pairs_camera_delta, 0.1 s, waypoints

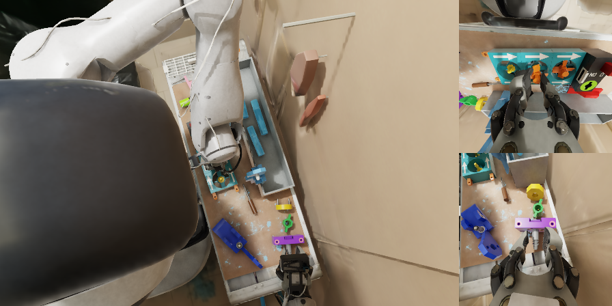R 174 276 967, -4 -70 72, 100 -6 0, 29. L -48 16 1013, -8 21 97, -35 -92 17, 13. Camera 1056, 0 -19 -98

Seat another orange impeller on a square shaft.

R: position x=+0 y=+0 z=+0 rotation rx=-0.1 ry=+0.0 rz=+0.0 grip=+1 | L: position x=+0 y=+2 z=+8 rotation rx=+0.1 ry=+0.4 rz=+0.0 grip=-13
